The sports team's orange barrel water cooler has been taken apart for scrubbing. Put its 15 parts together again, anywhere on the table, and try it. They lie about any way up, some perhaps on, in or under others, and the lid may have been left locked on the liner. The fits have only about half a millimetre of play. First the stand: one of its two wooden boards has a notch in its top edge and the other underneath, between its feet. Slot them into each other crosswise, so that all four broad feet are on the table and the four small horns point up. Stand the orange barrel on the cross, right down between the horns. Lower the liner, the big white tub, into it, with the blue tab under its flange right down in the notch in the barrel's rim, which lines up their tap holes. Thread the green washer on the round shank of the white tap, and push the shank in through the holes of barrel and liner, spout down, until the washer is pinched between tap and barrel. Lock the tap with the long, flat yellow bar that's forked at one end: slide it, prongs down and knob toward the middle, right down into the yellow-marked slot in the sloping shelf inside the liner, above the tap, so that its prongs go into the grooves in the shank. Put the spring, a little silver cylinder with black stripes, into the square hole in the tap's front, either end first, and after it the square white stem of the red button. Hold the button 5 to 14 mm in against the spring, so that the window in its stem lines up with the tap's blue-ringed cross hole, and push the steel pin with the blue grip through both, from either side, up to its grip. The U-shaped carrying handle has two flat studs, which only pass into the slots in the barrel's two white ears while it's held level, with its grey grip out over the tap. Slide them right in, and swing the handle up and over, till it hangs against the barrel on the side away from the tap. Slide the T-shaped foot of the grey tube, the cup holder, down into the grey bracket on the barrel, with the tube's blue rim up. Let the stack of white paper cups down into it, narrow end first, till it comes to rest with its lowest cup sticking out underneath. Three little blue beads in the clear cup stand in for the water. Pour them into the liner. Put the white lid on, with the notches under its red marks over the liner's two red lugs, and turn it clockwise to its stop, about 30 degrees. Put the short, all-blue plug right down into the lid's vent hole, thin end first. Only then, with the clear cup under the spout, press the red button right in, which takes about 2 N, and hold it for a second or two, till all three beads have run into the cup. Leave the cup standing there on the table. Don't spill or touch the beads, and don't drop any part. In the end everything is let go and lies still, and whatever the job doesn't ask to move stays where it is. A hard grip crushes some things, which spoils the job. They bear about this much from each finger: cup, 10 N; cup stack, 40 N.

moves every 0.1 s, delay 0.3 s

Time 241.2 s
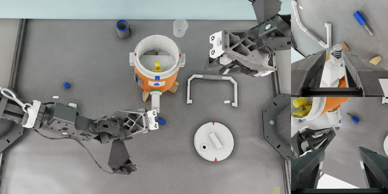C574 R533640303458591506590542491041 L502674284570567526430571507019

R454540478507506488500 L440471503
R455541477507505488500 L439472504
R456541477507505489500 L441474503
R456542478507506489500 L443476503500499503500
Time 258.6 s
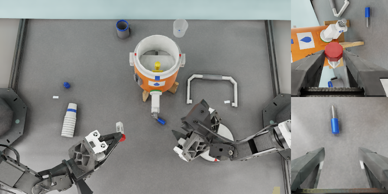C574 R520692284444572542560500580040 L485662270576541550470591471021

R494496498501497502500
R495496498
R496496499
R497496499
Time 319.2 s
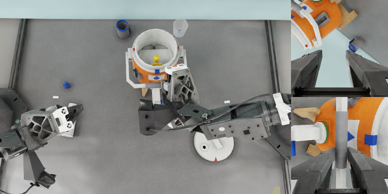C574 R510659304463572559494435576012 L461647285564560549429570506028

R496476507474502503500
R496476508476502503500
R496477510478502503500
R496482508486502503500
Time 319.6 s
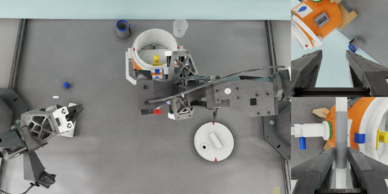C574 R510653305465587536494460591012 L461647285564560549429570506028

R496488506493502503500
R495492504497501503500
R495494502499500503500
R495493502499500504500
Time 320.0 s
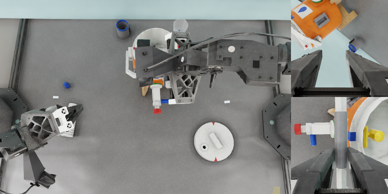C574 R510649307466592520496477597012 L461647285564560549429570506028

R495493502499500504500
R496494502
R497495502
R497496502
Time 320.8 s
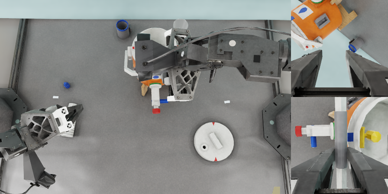C574 R509648307463591519497479598012 L461647285564560549429570506028

hold
hold
hold
hold
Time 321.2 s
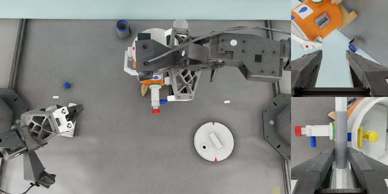C574 R509647307463591519497479598012 L461647285564560549429570506028

hold
R500496504497501499509
R499490508495501499500
R499486513491501499500
R499488515489501499500
R499489519488501499500
R498490522487500498500
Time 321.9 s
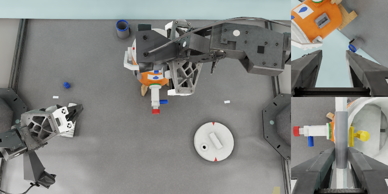C574 R509642311463592514498484599013 L461647285564560549429570506028

R498494525486500498500
R498497527486500499500
R498502527486500499500
R497505527487500499500
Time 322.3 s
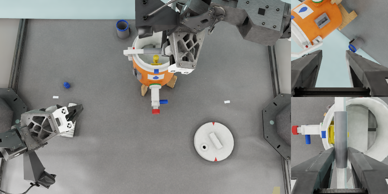C574 R509638319463593503498497600014 L461647285564560549429570506028

R498510527489500499500
R498514526491499498500
R498517525492499499500
R498521524492499499500
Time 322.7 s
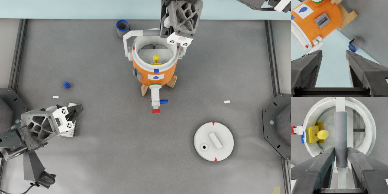C574 R509638332463592489499511599014 L461647285564560549429570506028

R499525523493500499500
R499528520493500499500
R499527514493500499500
R498526510494499499500
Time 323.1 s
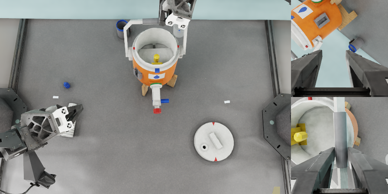C574 R508643340463592484499517599014 L461647285564560549429570506028

R498524506495499499500
R498522504495499500500
R499523502495500500500
R500525501495500499500
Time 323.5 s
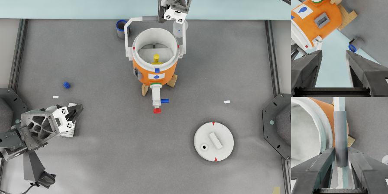C574 R508651346464591479499523597014 L461647285564560549429570506028

R501526499494500498500
R502528497494500498500
R502526495494500498500
R502524493495500498500
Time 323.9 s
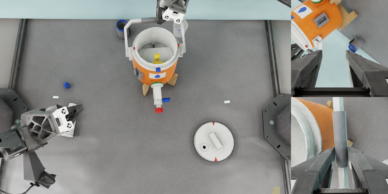C574 R508657347463590476498525597014 L461647285564560549429570506028

R502522493495500498500
R502517493495500498500
R502516492495500499500
R502516491496499499500
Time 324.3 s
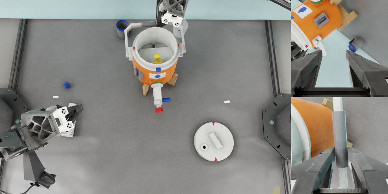C574 R508662347463589474499527596014 L461647285564560549429570506028

R502518491495499498500
R502517491495499498500
R502515491496499498500
R502512492496500498500
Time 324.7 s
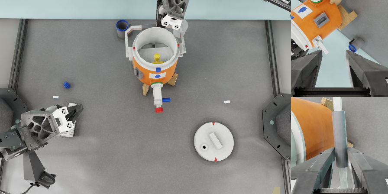C574 R508664347463589473499529596013 L461647285564560549429570506028

R502510492496500498500
R502510493496500498500
R502510493497500499500
R502509492497500499500
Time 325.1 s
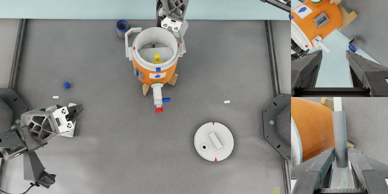C574 R508665347463589472499529596013 L461647285564560549429570506028

R502506494497499499500
R501503497
R501504498
R500502498
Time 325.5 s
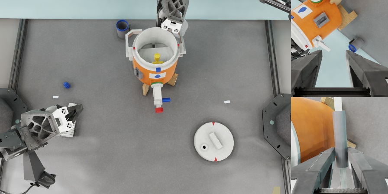C574 R508667346463588471500531595013 L461647285564560549429570506028

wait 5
R499500498
hold
hold
R499500499500500500514
R499500499500500500507
hold
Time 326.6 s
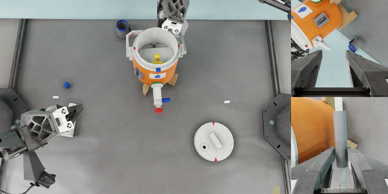C574 R508668346464588469499533595013 L461647285564560549429570506028

hold
hold
hold
hold
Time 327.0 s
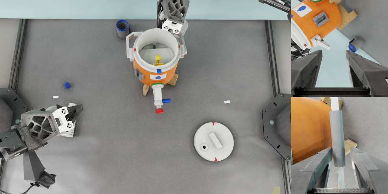C574 R509668346464588469499533595020 L461647285564560549429570506028

R499499498
R499498499
hold
hold
R499499498
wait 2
R503491502
R506483505
R509476508
R509470513
R508475514503502502500
R506481513503502502500
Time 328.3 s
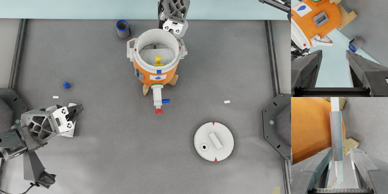C574 R510666344466588467498535594020 L461647285564560549429570506028

R504487511502502502500
R504488512502502502500
R504489512502503502500
R503489511502503502500
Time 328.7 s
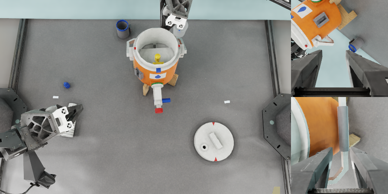C574 R511663345466588467498534594020 L461647285564560549429570506028

R503491509502502501500
R502494506
R501497503
hold
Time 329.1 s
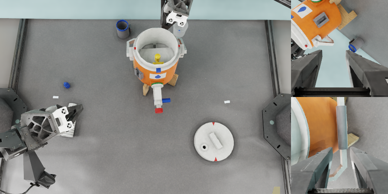C574 R511661347465588469499533594020 L461647285564560549429570506028

hold
hold
hold
L502505514493493497537
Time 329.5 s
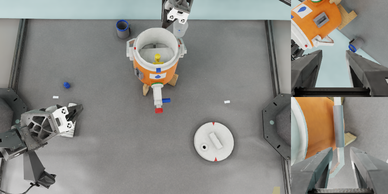C574 R512660348465588469499533595020 L461647285564560549429570506028

L505511527487486494537
L507518545481477492524
L507521554477473490506
L508524557475471489500
L509527557474471489500
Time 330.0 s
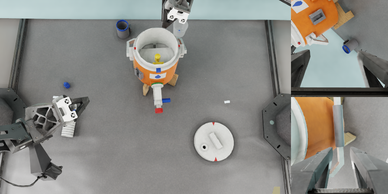C574 R512660348465588469499532595020 L463650292560563550434574486064

L510526556474471489500
L510525556474471488500
L512522555474470487500
L513520555474470486500
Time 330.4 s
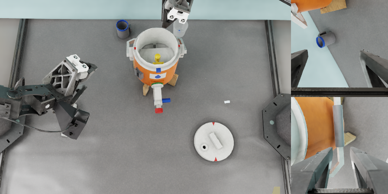C574 R512660348465588469499532595020 L466659313550571549456570443065

L514519555474470486500
L515518556474470486500
L514518556474470486500
L514517556475471485500
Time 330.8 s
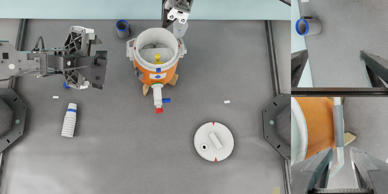C574 R512660348465588469499532595020 L470669335543580541497547412065

L514515553477472486500
L514513550478473487500
L515512539485480490500
L514513528490487492500
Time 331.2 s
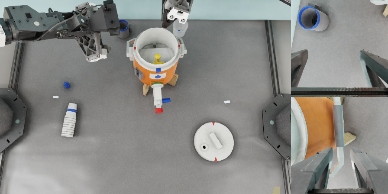C574 R512660348465588469499532595020 L474678354541586531534517407065

L511505515496494495500
L507497508499497496500
L504493506501499497500
L504491505501499497500
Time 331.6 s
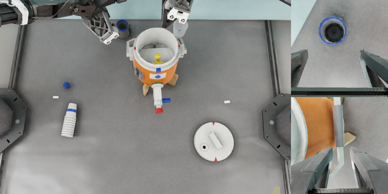C574 R512660348465588469499532595020 L477684362541587525548503412065

L503491505502499497500
L502492505502499497500
L501492504
L501493502
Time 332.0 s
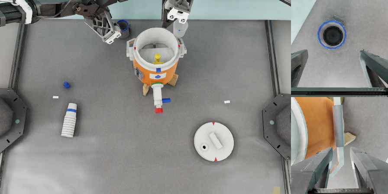C574 R512660348465588469499532595020 L477684362542587526548502412065

L502494500
L501494500
L501495500
L501498500
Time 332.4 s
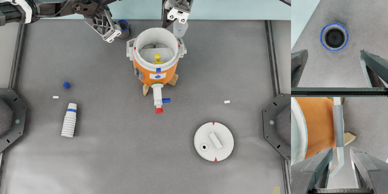C574 R512660348465588469499532595020 L477683363543586526549502413065

hold
hold
hold
hold
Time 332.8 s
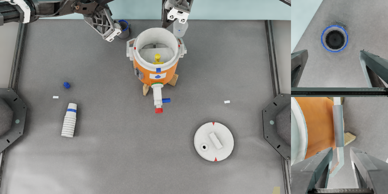C574 R512660348465588469499532595020 L478682363544586527549503413065

hold
L506511502499500501494
L511521506499500501494
L512527506
L511527505
L509521502
L508516501
L505512499
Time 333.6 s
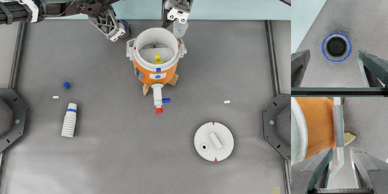C574 R512660348465588469499532595020 L481688366544586527550503413060

L503509498
L502507497
L501507498
L501507497
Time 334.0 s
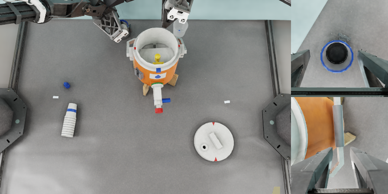C574 R512660348465588469499532595020 L482690367544586527550503413060

L502507497
L501505498
L501502498
hold
hold
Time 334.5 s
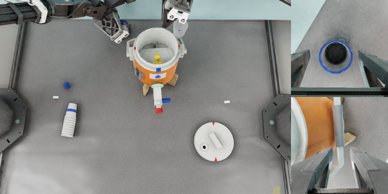C574 R512660348465588469499532595020 L483691366543586527549502413060

hold
L500500501500500500460
L500501500500500500460
L500500501500500500460
L500500500500500500462
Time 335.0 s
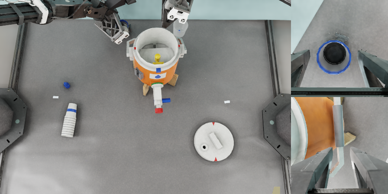C574 R512660348465588469499532595020 L483692366543586526549502413046

L500499500500500500462
L499500500500500500462
hold
hold
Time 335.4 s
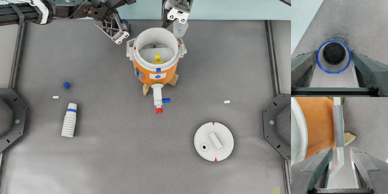C574 R512660348465588469499532595020 L483692366543586527549502413039

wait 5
R501485499499502502500 L498485496
R502469497497503503500 L497470492499499501490
R504451496496505505500 L490456478497498502490
R506445495495506506500 L487449466496497502490
R508445493493508508500 L484448457496497503490
R509446489492510510500 L482450454495496504490
R512463487490512511500 L484453452496494505490
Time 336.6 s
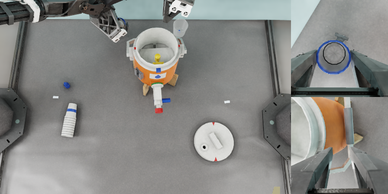C574 R512647346459585467503537593020 L480680360541588524552500414039

R514480483488513512500 L486455452496492505490
R516503482486514511500 L493458448498490505490
R516515481486514512500 L498459448500487505490
R515519482487513511500 L508464451504485504490
